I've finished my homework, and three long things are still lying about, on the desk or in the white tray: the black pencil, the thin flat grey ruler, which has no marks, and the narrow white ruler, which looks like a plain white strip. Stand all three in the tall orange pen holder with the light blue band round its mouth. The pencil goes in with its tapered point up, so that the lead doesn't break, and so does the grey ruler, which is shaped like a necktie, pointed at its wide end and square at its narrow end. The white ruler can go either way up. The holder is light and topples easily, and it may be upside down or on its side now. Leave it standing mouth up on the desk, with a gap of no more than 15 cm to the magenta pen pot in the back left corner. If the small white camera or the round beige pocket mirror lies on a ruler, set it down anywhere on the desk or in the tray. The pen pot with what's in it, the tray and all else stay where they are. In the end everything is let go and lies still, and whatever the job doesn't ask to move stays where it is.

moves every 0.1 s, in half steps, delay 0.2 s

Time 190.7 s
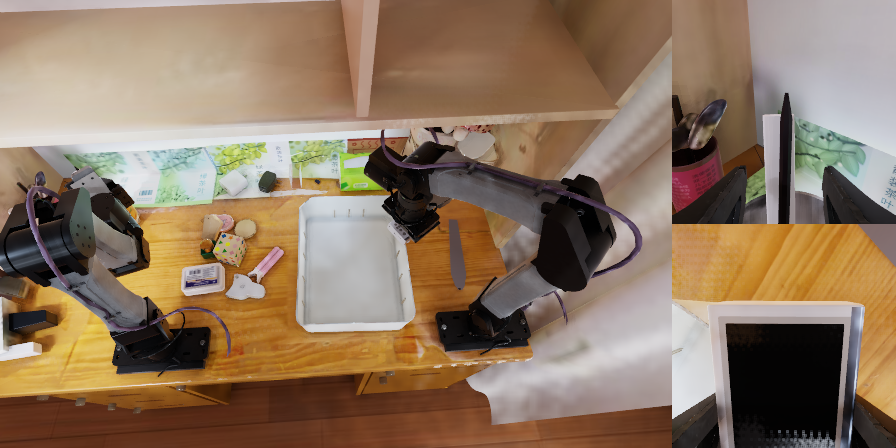C560 R540685354512598517561506421057 L356676379432502574574499568039

R420524483500482500500 L500506500
R419538485500482500500 L500506500
R423550486500482500500 L500506500
R430562490500484500500 L498506499
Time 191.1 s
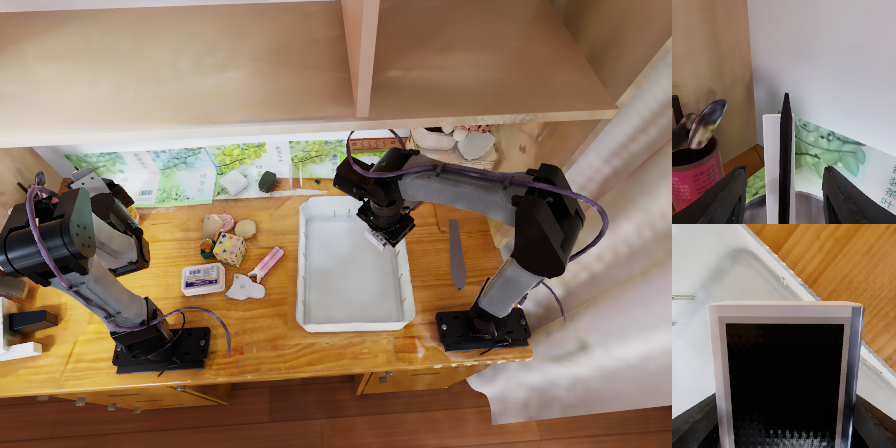C560 R527687351512598517570504429057 L356676379432502574574499568039

R438568492499484502500 L498506499
R446568492499484502500 L500506500
R460552494501488502500 L500506500
R473550493499488502500 L500506500
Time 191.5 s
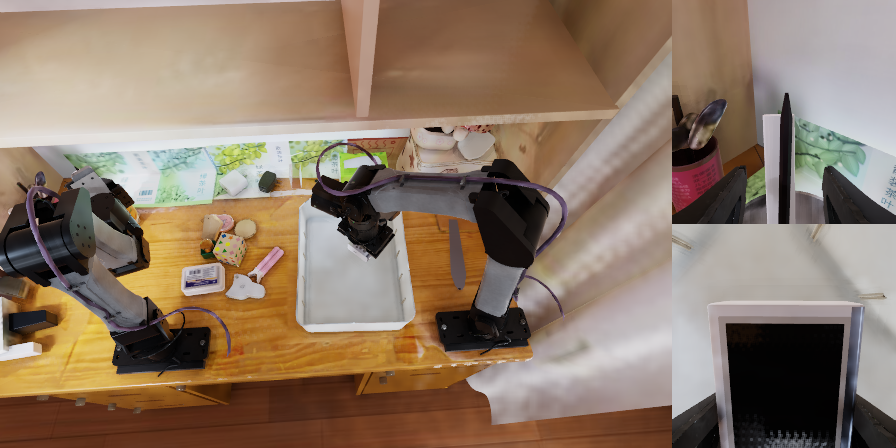C560 R517699349514598516576500436057 L356676379432502574574499568039

R485548494500490500500 L500506500
R494550492499492498500 L500506500
R498542491499492498500 L500506500
R498536491498494499500 L498506499
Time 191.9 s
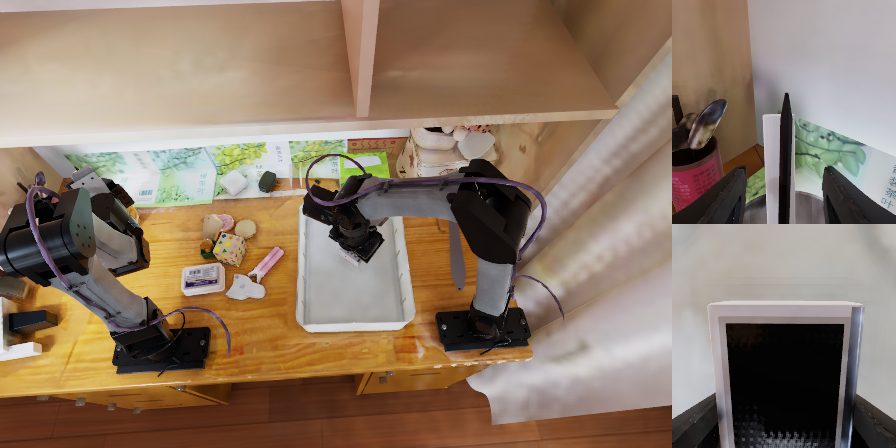C560 R514704350512598517578501438057 L356676379432502574574499568039

R498530491 L498506499
R501532490 L500506500
R503528488 L500506500
R503528488 L500506500
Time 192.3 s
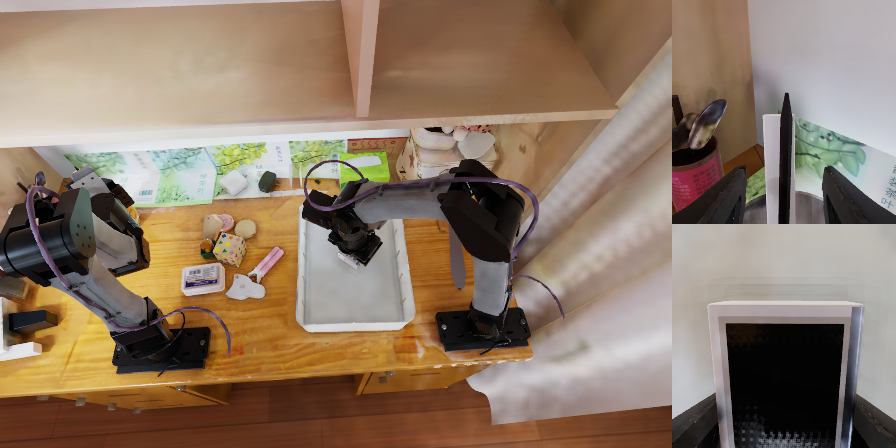C560 R513708350512598517579501439057 L356676378432502573574499568039

R503528490 L500506500
R503532488 L500506500
R505532489 L500506500
R505526489 L498506499
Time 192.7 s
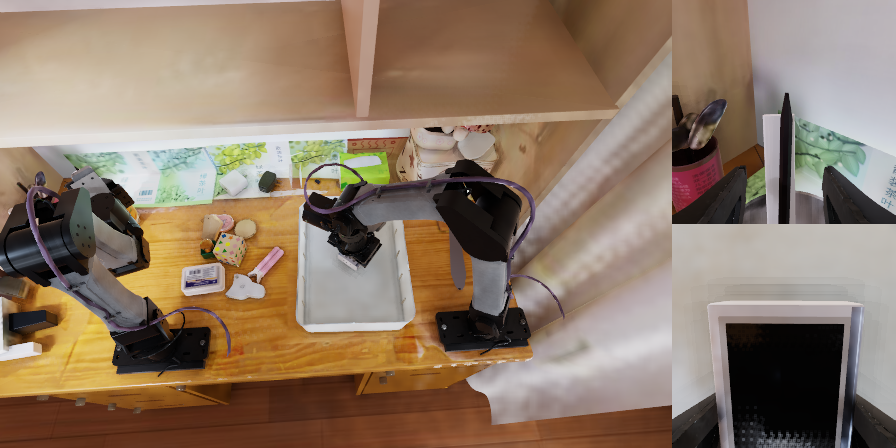C560 R513710350512598517579501439057 L356676378432502573573499568039

R503520488 L500506500
R503516488 L500506500
R505514487 L500506500
R505514487499496498518 L500506500
